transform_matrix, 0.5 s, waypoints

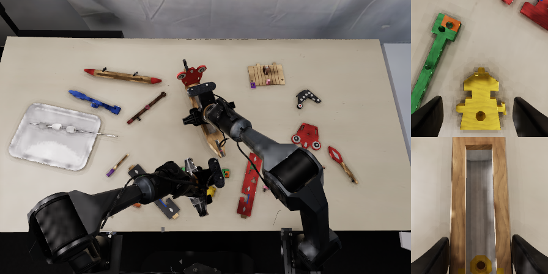R 417 -12 54, 46 17 -87, 36 -93 0, 54. L 167 -12 55, 8 -33 -94, -96 -29 2, 58. Camera 7 2 933, 34 -2 -94, 0 -100 2
right matrix: 0.814 0.358 0.457 0.417 0.314 -0.934 0.171 -0.012 0.488 0.004 -0.873 0.054; gripper: 0.054
left matrix: 0.275 -0.958 0.079 0.167 -0.899 -0.286 -0.331 -0.012 0.339 0.020 -0.940 0.055; gripper: 0.058

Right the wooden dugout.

right matrix: 0.659 0.649 0.379 0.398 0.567 -0.760 0.316 -0.014 0.494 0.006 -0.870 0.054; gripper: 0.013
left matrix: 0.275 -0.958 0.078 0.167 -0.900 -0.285 -0.330 -0.012 0.339 0.020 -0.941 0.054; gripper: 0.057
